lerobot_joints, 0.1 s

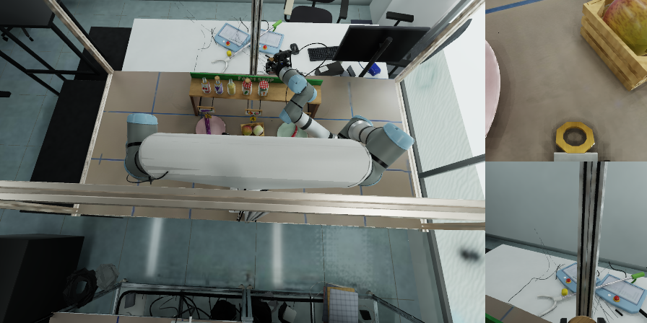R joints 51 -46 111 -69 83 40, 664 -96 544, 83 36 -43, 39 -92 0, 31. L joints -12 -107 -103 -118 -75 -61, 344 157 22, 43 -16 -89, -36 -93 0, 58. Camera -233 23 1540, 29 2 -96, 4 -100 -1
{"right_j1.pos": 50.5, "right_j2.pos": -45.5, "right_j3.pos": 111.4, "right_j4.pos": -69.3, "right_j5.pos": 83.4, "right_j6.pos": 40.0, "right_grip.pos": 36, "left_j1.pos": -12.5, "left_j2.pos": -107.3, "left_j3.pos": -102.9, "left_j4.pos": -118.2, "left_j5.pos": -74.9, "left_j6.pos": -60.6, "left_grip.pos": 66}

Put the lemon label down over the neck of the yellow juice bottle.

{"right_j1.pos": 50.5, "right_j2.pos": -45.5, "right_j3.pos": 111.4, "right_j4.pos": -69.3, "right_j5.pos": 83.4, "right_j6.pos": 40.0, "right_grip.pos": 20, "left_j1.pos": -12.5, "left_j2.pos": -107.6, "left_j3.pos": -102.4, "left_j4.pos": -118.4, "left_j5.pos": -75.0, "left_j6.pos": -60.6, "left_grip.pos": 33}
